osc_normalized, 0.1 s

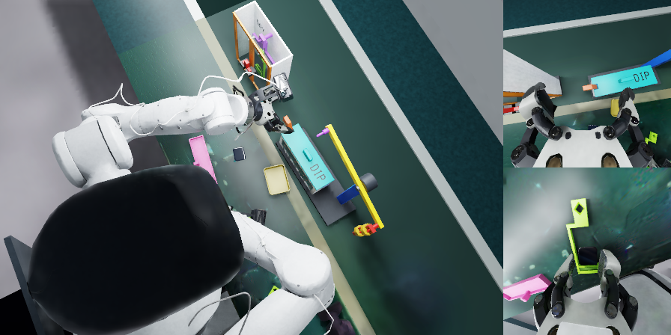R 177 41 23, 20 -10 -97, -56 -83 -3, 44. L 457 250 206, 79 -11 -60, -14 -99 0, 120. Camera 187 -75 1213, 10 21 -97, 90 -45 0

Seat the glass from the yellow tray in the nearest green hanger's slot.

[0.003, 0.001, -0.001, 0.000, 0.000, 0.000, 0.18, 0.000, 0.000, 0.000, 0.000, 0.000, 0.000, -1.00]
